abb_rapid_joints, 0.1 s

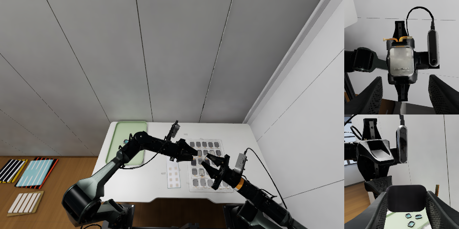R joints 42 37 -22 -33 -22 41, 162 -98 410, 56 81 18, 83 -54 -14, 42. L joints -32 80 -69 -78 66 0, 173 -40 428, -16 -96 -23, 1 -23 97, 47. Camera -78 52 977, 65 0 -76, 1 -100 1
T_ROB_R: MoveAbsJ [42.3,37.1,-21.7,-32.8,-21.9,40.7], vmax, fine, tool0;
T_ROB_R: g_MoveTo 41.8;
T_ROB_L: MoveAbsJ [-32.2,80.1,-68.8,-78.0,65.8,-0.4], vmax, fine, tool0;
T_ROB_L: g_MoveTo 47.3;

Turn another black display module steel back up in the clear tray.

T_ROB_R: MoveAbsJ [42.8,36.8,-22.0,-31.7,-21.7,39.2], vmax, fine, tool0;
T_ROB_R: g_MoveTo 30.9;
T_ROB_L: g_MoveTo 46.5;
